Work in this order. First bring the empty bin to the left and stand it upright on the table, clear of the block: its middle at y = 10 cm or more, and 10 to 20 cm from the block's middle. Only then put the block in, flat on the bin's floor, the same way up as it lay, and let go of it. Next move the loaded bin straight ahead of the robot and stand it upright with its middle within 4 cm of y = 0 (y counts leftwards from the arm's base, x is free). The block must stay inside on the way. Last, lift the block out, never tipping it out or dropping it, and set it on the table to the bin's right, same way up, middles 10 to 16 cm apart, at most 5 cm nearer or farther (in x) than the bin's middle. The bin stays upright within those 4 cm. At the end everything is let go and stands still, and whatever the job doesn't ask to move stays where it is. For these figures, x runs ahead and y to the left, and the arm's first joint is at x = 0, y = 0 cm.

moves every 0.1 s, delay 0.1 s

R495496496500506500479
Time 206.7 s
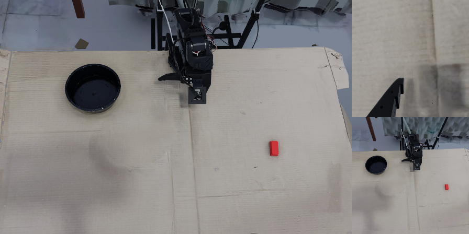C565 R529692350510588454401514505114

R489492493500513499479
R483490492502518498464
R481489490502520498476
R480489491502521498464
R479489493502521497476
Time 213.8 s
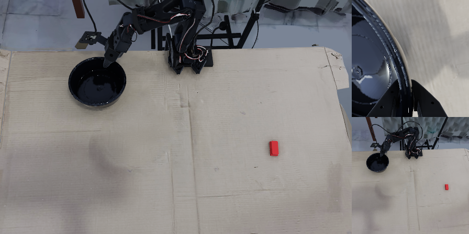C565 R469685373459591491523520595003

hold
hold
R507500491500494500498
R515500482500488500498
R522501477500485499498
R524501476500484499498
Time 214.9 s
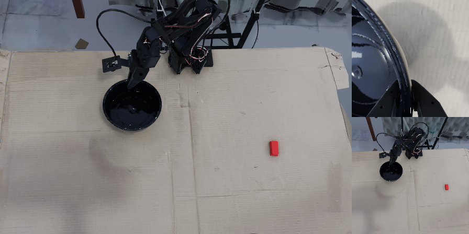C565 R485684356464589473481521596003

R528502486500481499498
R528502488500481500498
R528502490501481500498
R527501492501482500498
R526501493501482499498
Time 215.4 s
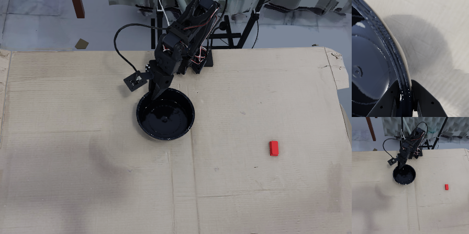C565 R500684348476589462448521583003

R526502494501482500498
R526502495500481500498
R526501496501481500498
R525501497501482499498
R525502499501482500498
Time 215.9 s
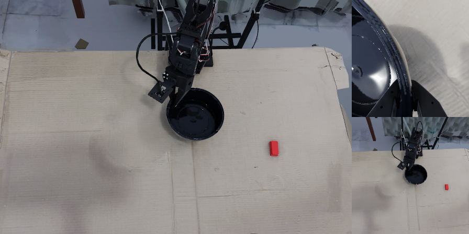C565 R513684345490589456423521561003

R525502500501481500498
R525502500501482500498
R525502501501482500498
R525502502502481500498
R525501501501481500498
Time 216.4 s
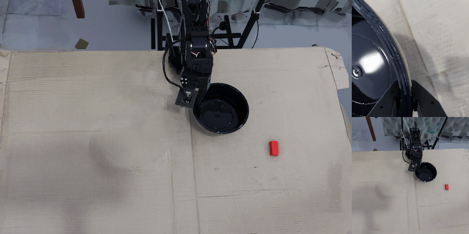C565 R526684344505589455407521531003

R526502502501482500498
R526502503501482500498
R527501503501481501498
R528501504501482501498
R526506504502484501498
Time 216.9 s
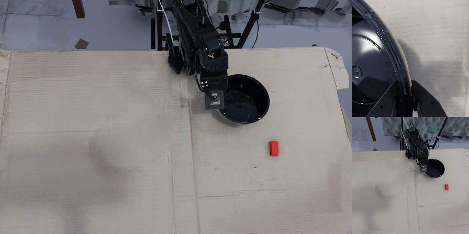C565 R540685345520590461402521498003

R522509503501487501498
R517509503501490501498
R509505503501495501498
R504507501501498501498
R504510500501498501498
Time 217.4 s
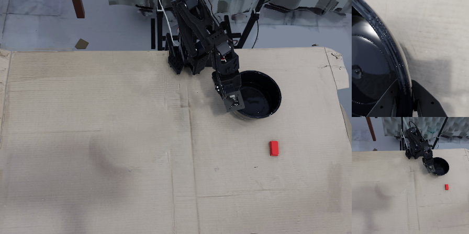C565 R549688345528589464404521479003

R502512502
R501511502502499501498
R501510502
R500509502
R499510502502499502498
